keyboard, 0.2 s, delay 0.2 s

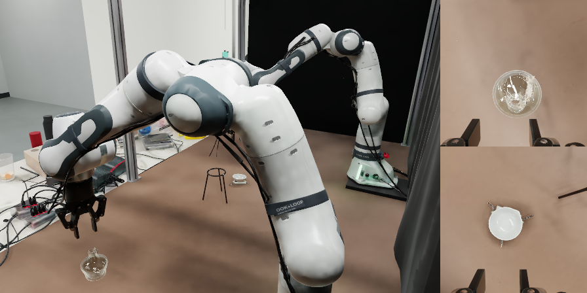R 78 538 1500, 0 100 0, -93 0 -36, 34. L -394 590 844, 0 100 -2, 75 2 67, 48. Camera 757, 0 36 93, 100 0 0

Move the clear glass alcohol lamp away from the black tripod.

L> a1 f1 x1
